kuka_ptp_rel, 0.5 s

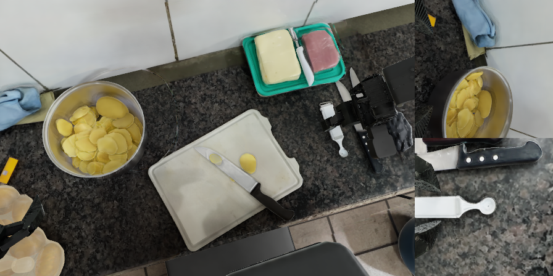R joints -43 -67 57 -93 52 -63 53, 347 -364 21, 0 0 -100, 0 100 0, 44. L joints 19 22 46 -131 -5 56 -71, 367 453 177, 73 -29 -61, -37 -93 0, 95. Camera 205 54 958, 21 -5 -98, -25 -97 0

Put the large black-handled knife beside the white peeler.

R: PTP_REL {A1 0.10, A2 -0.30, A3 -0.15, A4 -0.40, A5 -0.04, A6 0.26, A7 0.13}
R: GRIP(49.7)
